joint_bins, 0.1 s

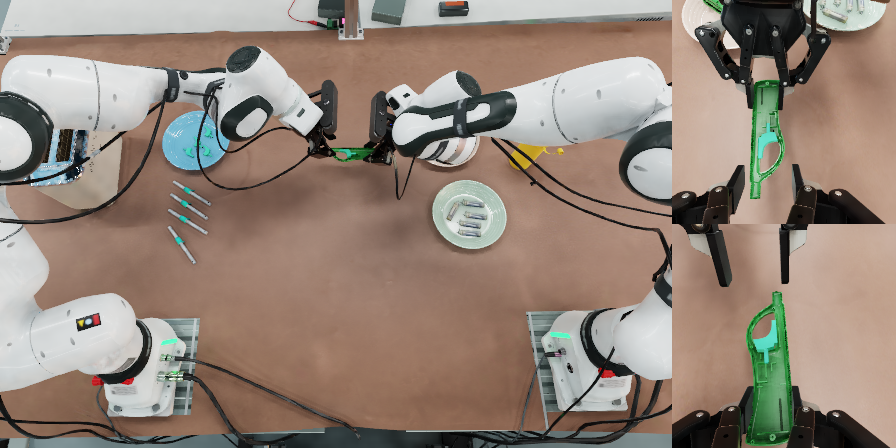R joints 18 37 26 -113 34 167 -80, 496 -34 80, 5 53 -85, 100 -10 0, 37. L joints 19 47 -59 -114 32 151 38, 491 67 134, -1 -45 -89, -100 4 0, 46. Camera -40 44 1050, 33 1 -95, -2 -100 -2

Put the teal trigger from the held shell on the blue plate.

128 128 128 128 128 128 128 1 126 128 129 129 128 128 127 133
